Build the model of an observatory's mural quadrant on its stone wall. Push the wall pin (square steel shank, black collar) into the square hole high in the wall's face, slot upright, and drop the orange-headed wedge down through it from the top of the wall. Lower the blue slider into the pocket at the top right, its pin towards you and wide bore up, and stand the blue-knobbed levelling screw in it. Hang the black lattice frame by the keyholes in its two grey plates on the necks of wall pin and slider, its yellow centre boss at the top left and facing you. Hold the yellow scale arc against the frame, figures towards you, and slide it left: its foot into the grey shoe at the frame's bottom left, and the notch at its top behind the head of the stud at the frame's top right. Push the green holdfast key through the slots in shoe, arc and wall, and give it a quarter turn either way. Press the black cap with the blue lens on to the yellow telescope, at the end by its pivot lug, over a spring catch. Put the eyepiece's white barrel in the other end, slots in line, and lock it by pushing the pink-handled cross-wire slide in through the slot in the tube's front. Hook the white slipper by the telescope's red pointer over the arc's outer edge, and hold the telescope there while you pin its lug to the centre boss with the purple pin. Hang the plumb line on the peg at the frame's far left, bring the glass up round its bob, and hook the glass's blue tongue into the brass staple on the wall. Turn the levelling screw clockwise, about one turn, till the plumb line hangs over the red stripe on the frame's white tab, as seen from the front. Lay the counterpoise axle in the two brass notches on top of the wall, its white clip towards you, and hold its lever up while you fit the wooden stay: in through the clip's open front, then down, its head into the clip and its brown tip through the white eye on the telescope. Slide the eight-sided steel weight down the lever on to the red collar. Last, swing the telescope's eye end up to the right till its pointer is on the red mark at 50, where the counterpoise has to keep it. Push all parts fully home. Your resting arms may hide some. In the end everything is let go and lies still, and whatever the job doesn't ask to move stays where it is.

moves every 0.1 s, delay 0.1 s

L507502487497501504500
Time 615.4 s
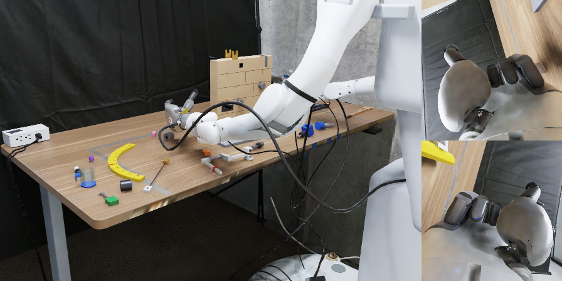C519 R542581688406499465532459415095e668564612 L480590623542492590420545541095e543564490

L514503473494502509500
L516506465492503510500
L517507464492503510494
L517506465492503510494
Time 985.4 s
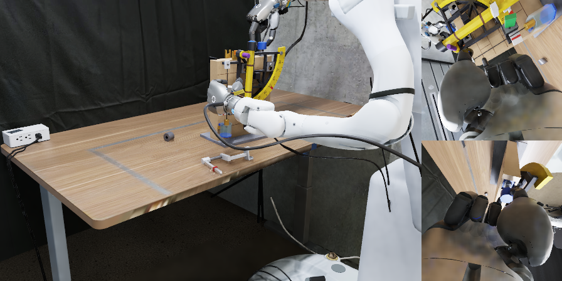C519 R547544644501600500600499505028e659507652 L518568589545503589413523543030e592565464

R502500499500519501500
R502500499500519501500
R502500499500519500500
R502500499501519500500
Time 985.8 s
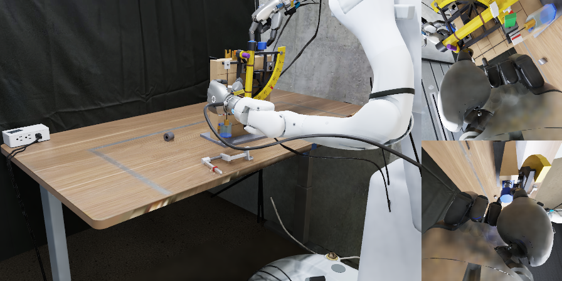C519 R547544644501600499597499477028e671506650 L518568589545503589413523543030e592565464

R502500499501519500500
R502500498501519501500
R502500498500519501500
R501500498500518500500
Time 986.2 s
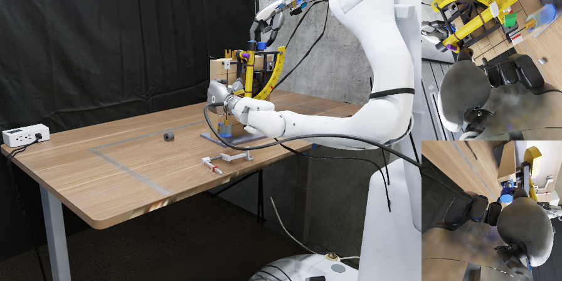C519 R548544644500600500585500448028e675506649 L518568589545503589413523543030e592565464

R501500498500518500500
R501500499501519500500
R501500498501519500500e477512504
R500500498500519500500e471511505
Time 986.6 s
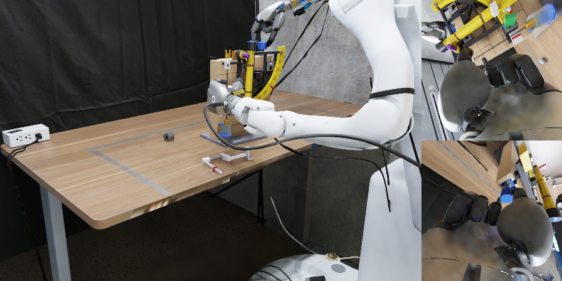C519 R548544643500600500568500426028e670508650 L518568589545503589413523543030e592565464

R500501498499519500500
R500501499500511500523
R500500499500503500523
R500500499500500500511
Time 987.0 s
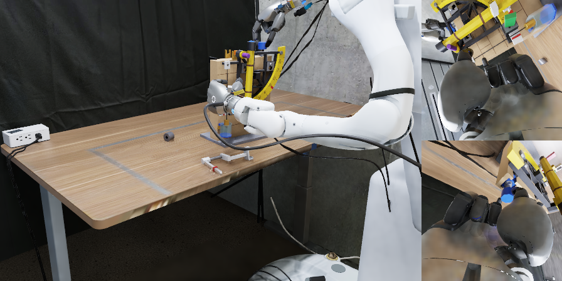C519 R549544643500600500557500418044e663509652 L518568589545503589413523543030e592565464

hold
hold
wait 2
R500501499500486500500
R500501500500474500500
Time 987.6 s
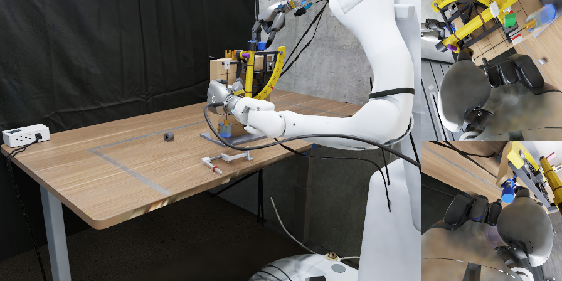C519 R548545641501600500564500424045e666509651 L518568589545503589413523543030e592565464

R502499508500471500500
R502499510500471501500
R501499509500471501500
R502500509500471500500
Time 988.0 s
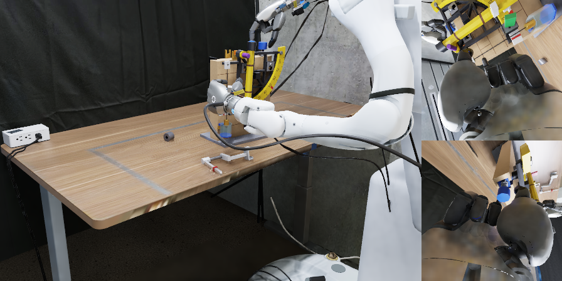C519 R548544641500600501593500464045e673509650 L518568589545503589413523543030e592565464

R501500508500471499500
R500501507499471499500e461510507
R499500506499470500500e451509506
R498499506499470501500
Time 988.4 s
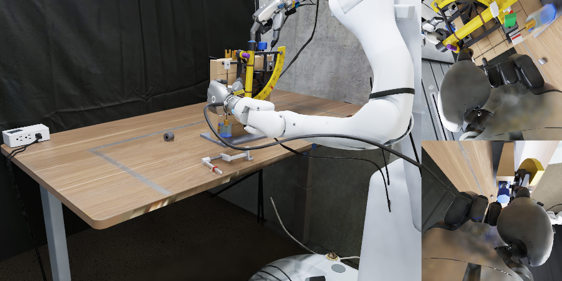C519 R549545642501600500600499503045e662510651 L518568589545503589413523543030e592565464

R494498507500477500500
R491499508501483500500
R494499506500491500500
R497500504e492492500
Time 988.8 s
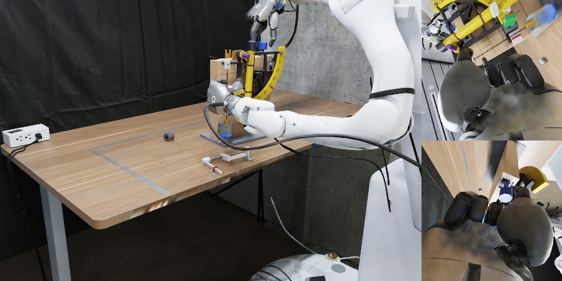C519 R547544643500600500595500530045e645509651 L518568589545503589413523543030e592565464

R500501503500501500473e502494501
R501500502501501500473
R501500502501500500493
hold
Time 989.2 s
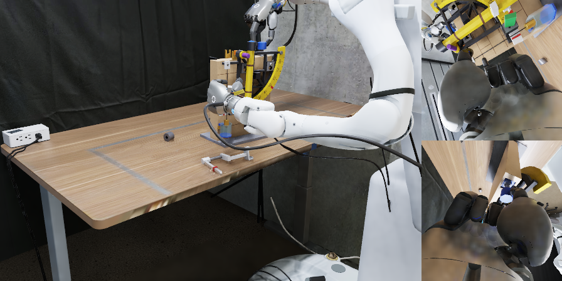C519 R547544643500600500596500530028e644508652 L518568589545503589413523543030e592565464

hold
hold
R501500501500509499506
R501500501500517500500
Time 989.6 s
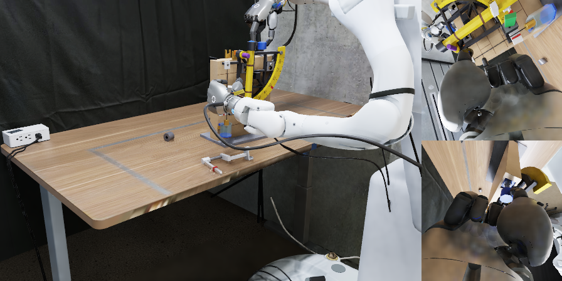C519 R547544644501600500598499522028e649508652 L518568589545503589413523543030e592565464

R502500500500519501500
R503500499500519501500
R502500499500519500500
R502500499500519500500
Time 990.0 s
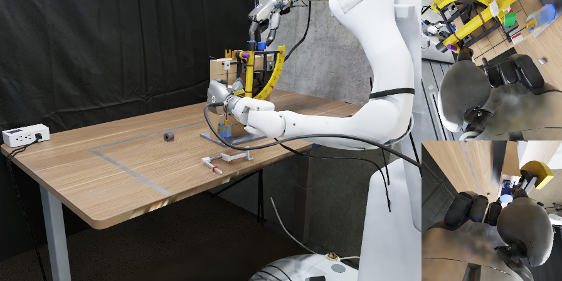C519 R547544644501600500600499494028e664509651 L518568589545503589413523543030e592565464

R502500499500518501500
R502500499500518501500
R502500499500519500500
R502500498500519500500
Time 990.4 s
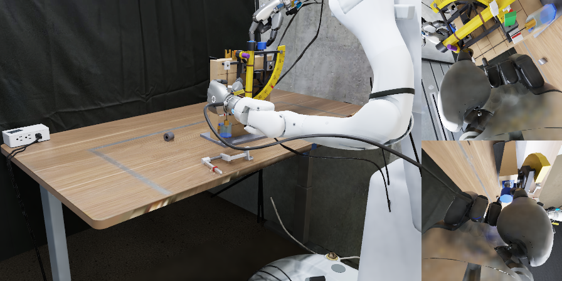C519 R547544644501600499594499467028e673508650 L518568589545503589413523543030e592565464

R502500498501519501500
R502500498501519501500
R501500498500519500500
R501500498500518500500e491510501
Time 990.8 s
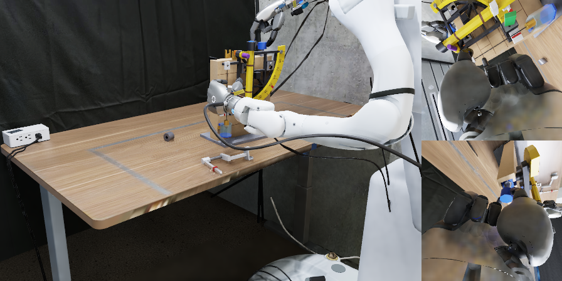C519 R548544644500600500581500442028e674509649 L518568589545503589413523543030e592565464

R501500498500518500500e484512502
R501500498500519500500
R500500498500519500500
R500501498500519500500
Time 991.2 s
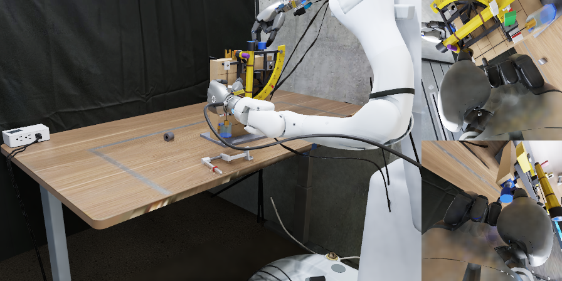C519 R549544643500600500562500422028e667511650 L518568589545503589413523543030e592565464

R499501498500511500523
R499500498500503500523
R499500499500500500511
hold
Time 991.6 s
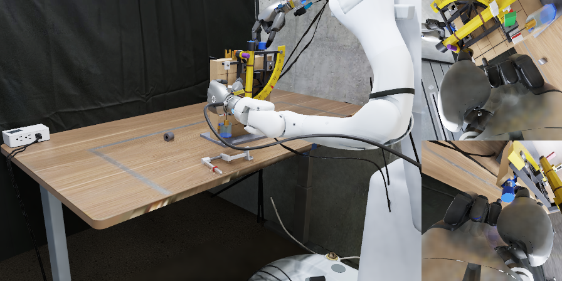C519 R549544644500600500557500418044e662511651 L518568589545503589413523543030e592565464

R499501498
R500501498
hold
hold
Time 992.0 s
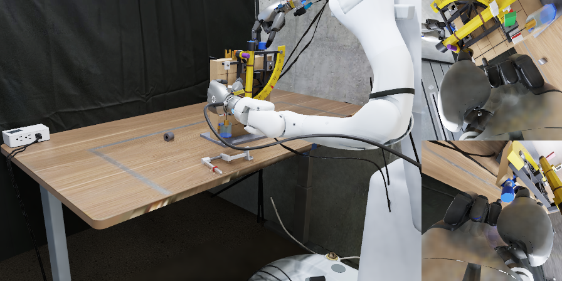C519 R549544643500600500557500418045e665511651 L518568589545503589413523543030e592565464

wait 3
R500501500500487500500
R500500500500474500500
R501498508500471501500
R501497510500471502500
R501498509500471501500
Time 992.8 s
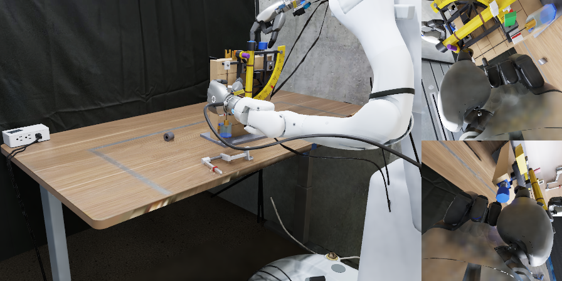C519 R548545641501600500589499454045e673511649 L518568589545503589413523543030e592565464

R500499509500471501500
R500499508500471500500
R499500506500471500500
R498498506500471500500
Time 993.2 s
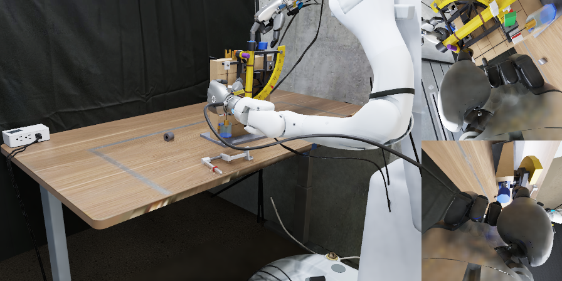C519 R549545642501600500600499497045e664511650 L518568589545503589413523543030e592565464

R497498506500470500500
R493498507500476501500
R490498507500483501500
R494498505500492500500
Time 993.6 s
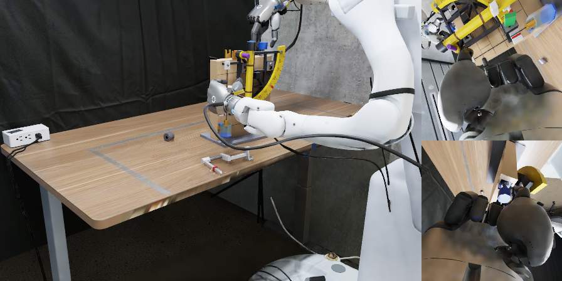C519 R548545643500600500596500528045e649511651 L518568589545503589413523543030e592565464

R497498504
R500499502500500500473
R500500501500499500473
R500500500500500500493
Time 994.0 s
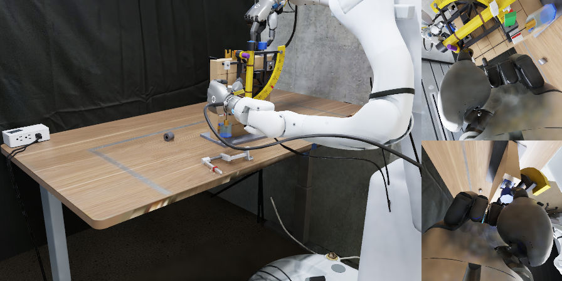C519 R547545644500600500596500529029e644509651 L518568589545503589413523543030e592565464

R500500500500500500495
R500500500500500500495
R500500500500500500495
R500500500500508500505
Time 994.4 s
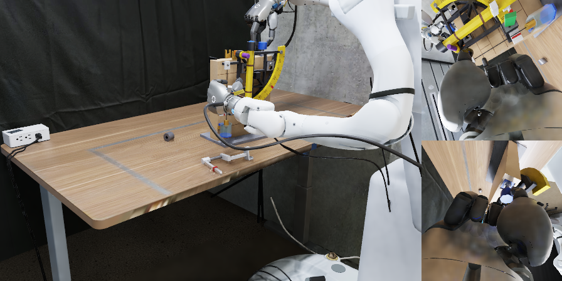C519 R547545644500600500596500529029e646510651 L518568589545503589413523543030e592565464

R500500500500516500500
R502500499500519500500e546500502
R502500499500519500500e543497500
R502500499500519501500
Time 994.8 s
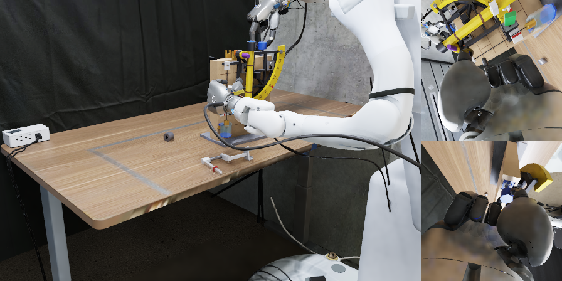C519 R547545644501600500600499504029e659510652 L518568589545503589413523543030e592565464

R502500499500519501500
R502500498501519500500
R501500498501519500500
R501500498501518501500
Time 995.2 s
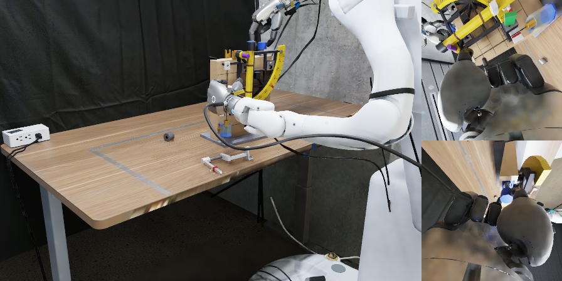C519 R548545644501600500597499476029e671509650 L518568589545503589413523543030e592565464

R502500499500518501500
R501500499500519500500
R501500499501519500500
R501500498501519500500
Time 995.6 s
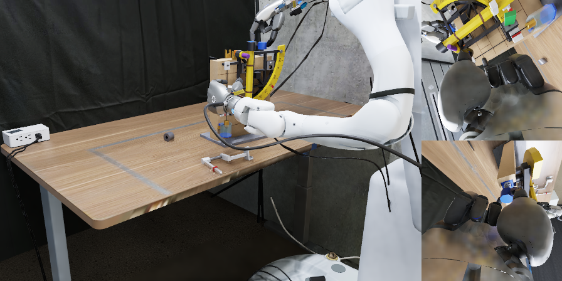C519 R548545644501600500585499448029e675509649 L518568589545503589413523543030e592565464

R501500499500519500500e492511500
R501500499500519500500e485513502
R501500499500519501500
R501500499500519501500
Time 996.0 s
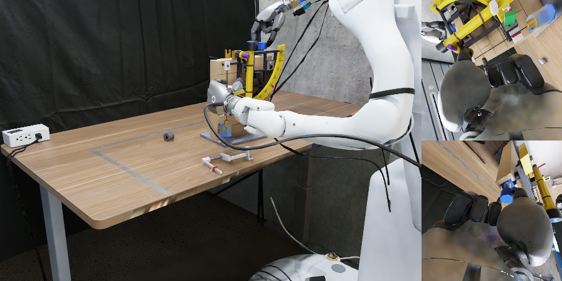C519 R548545643500600500568500427029e669512650 L518568589545503589413523543030e592565464

R500500498500519500500
R499500499500511500522
R499500499500503500522
R500500500500500500511
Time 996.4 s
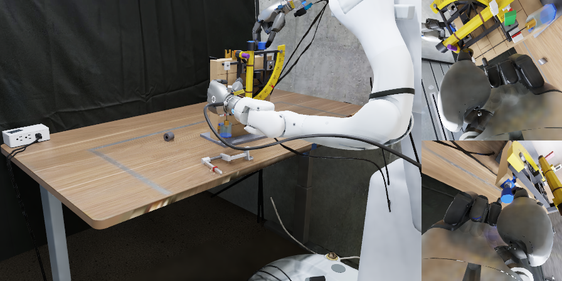C519 R549545643500600499557500418044e663512651 L518568589545503589413523543030e592565464

hold
hold
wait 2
R500499500501489500500
R500499500501477500500
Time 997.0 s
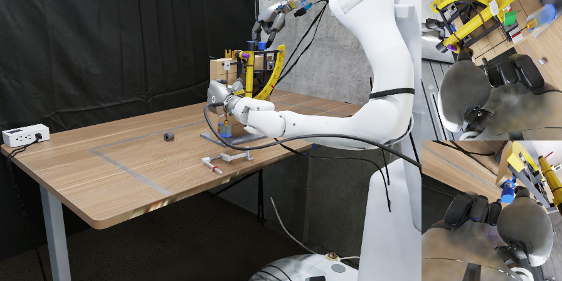C519 R548545641501600500568500426045e667512650 L518568589545503589413523543030e592565464

R502499506500475500500
R502499509500476500500
R501500508500475500500
R501500507500475500500
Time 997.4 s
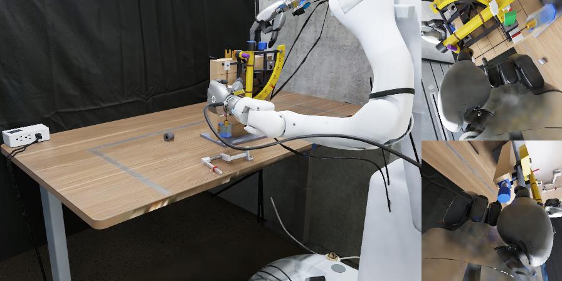C519 R548545641501600500589500453045e674511649 L518568589545503589413523543030e592565464

R500500508500479500500
R498500508500483500500e483507503
R498501505499491500500e488507502
R499501503
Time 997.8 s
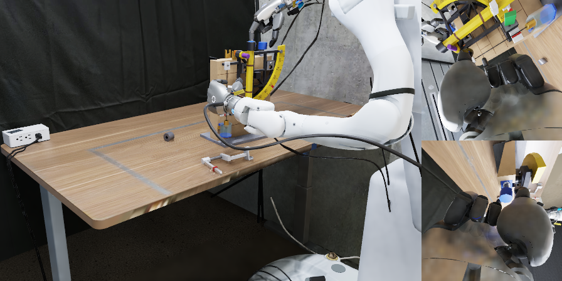C519 R547544643499600500597501476045e672512649 L518568589545503589413523543030e592565464

R501501501500500499473
R501501500500500499473
R501501500500500499493
hold
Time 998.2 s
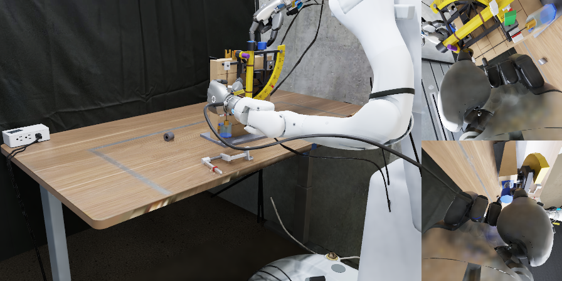C519 R548544644500600500597500476028e672512649 L518568589545503589413523543030e592565464

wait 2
R501500500500508500506
R501500500500517500500
R502500499501519500500
R502500498501519500500
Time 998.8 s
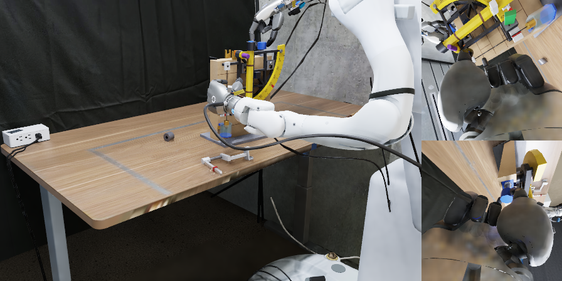C519 R548544644501600500589499455028e674512649 L518568589545503589413523543030e592565464

R501500498501519500500
R501500498501519501500
R501500498500519501500
R500500498500519500500
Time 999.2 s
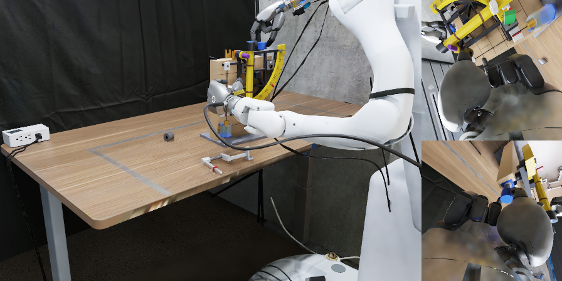C519 R548544644500600500573500432028e670513649 L518568589545503589413523543030e592565464

R500500498500519500500
R500500498500519500500
R499501498500511500523
R499501498500503500523
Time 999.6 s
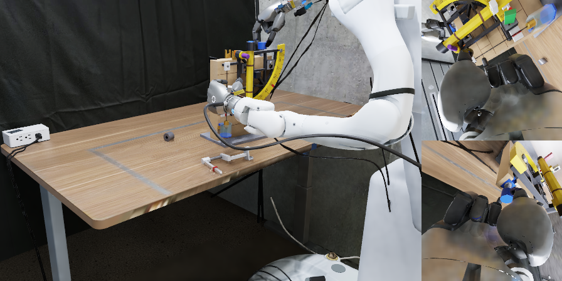C519 R549545643500600500558499418034e663514650 L518568589545503589413523543030e592565464

R499500499501500500511
hold
hold
hold
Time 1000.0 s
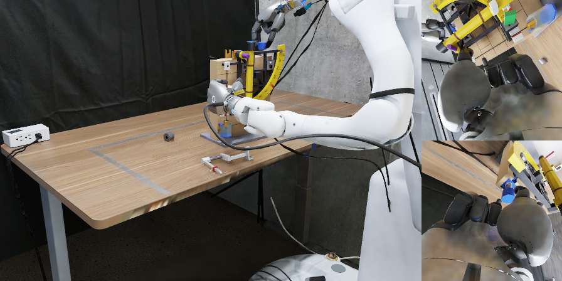C519 R549545643501600500557500418045e662513651 L518568589545503589413523543030e591565464

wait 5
R500486500 L492481499500499508500
R500473500 L484463497499498516500
R495465496499499501500 L478450496499497520500
R491465492498499502500 L479450496499497520500
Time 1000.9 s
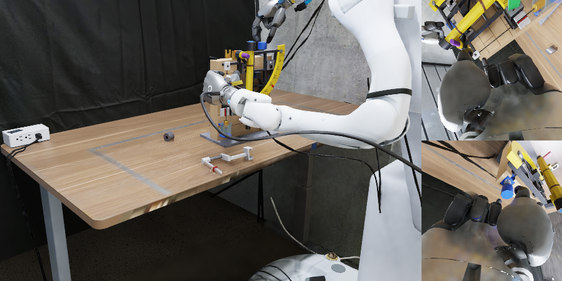C519 R548536641501600499558499419045e658509652 L512555588541513590409505540030e587565464

R485475483497498502500 L482457497500497517500
R480485476495496502500e477488502 L484464498500498514500
R478492472494495501500e475490501 L486468498499498513500
R477492474496496501500 L486467498499498513500
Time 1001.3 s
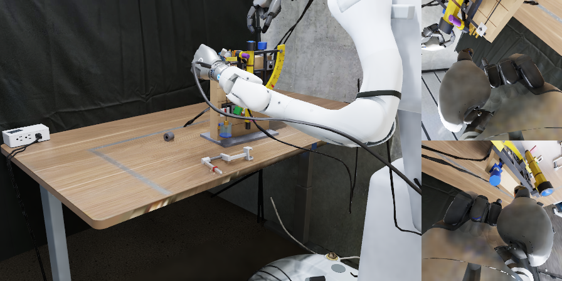C519 R540530631499600492563494422045e649506652 L506541587534521592408487537030e580565464

R477493472496496501500 L487467498500498513500
R479496470495495501500 L487468498500498513500
R487498481497497501500 L491478498500499509500
R487500481497497501500 L491478498500499509500
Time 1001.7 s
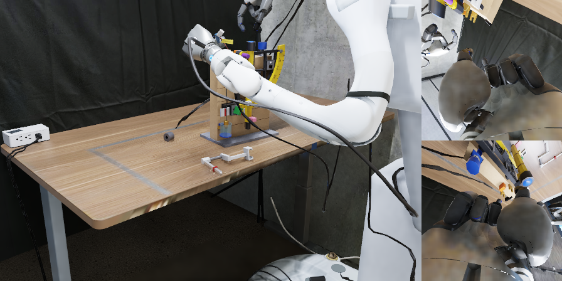C519 R533529621499599486567491426045e639505651 L502531586529526592410474535030e574565464

R483501475497496500500 L489474499499499511500
R481502469496495500500e476498494 L487468498499498513500
R487501480497497500500 L492478499500499509500
R489503482499498501496 L492479499500499508500
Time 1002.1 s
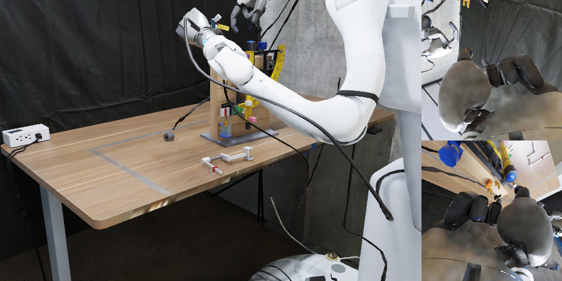C519 R528529612500598482571487431045e633506649 L498522586524529592414463534030e568565465

R486506475499497501500 L489475498499498510500
R485510467498495500500 L487468497499498513500
R491507479498497499500 L492478498500499509500
R493510480499497500500 L491479499500499509500
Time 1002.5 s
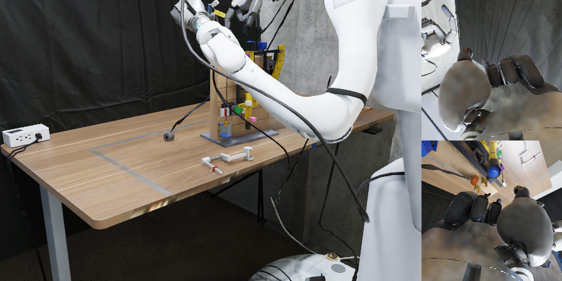C519 R523532601500598480574487435044e625508646 L494512585518533593419451533030e560564467

R491514475500496500500 L488475499499498511500
R491519468500495500500 L487468498499498513500
R494513480 L491478498500499508500
R496516481501498500500 L491479498500499508500
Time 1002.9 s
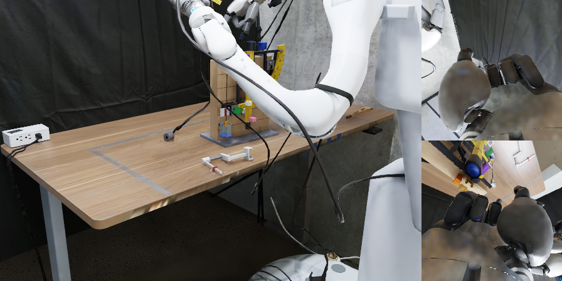C519 R520537592501598480578487439044e620510643 L490504585512536593425442532030e553562468

R494520477502498501500 L489475498499498511500
R496525469502496501500 L487468497499498513500
R498518479501497500500 L491478498500499509500
R499519482502498501500 L490479498500498509500
